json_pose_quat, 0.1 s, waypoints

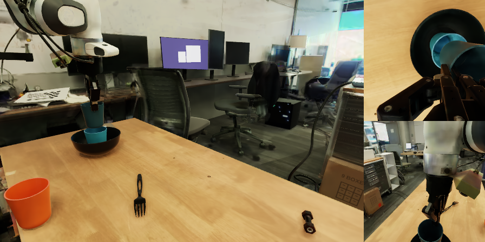R 501 234 180, 2 12 -99, 17 98 12, 3. Camera 265 -474 351, 64 71 -31, 75 -67 1
{"arm": {"position": [0.501, 0.234, 0.180], "rotation": [0.004, 0.087, 0.994, 0.060], "gripper": 0.003}}

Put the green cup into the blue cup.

{"arm": {"position": [0.500, 0.231, 0.141], "rotation": [0.007, 0.088, 0.994, 0.061], "gripper": 0.000}}
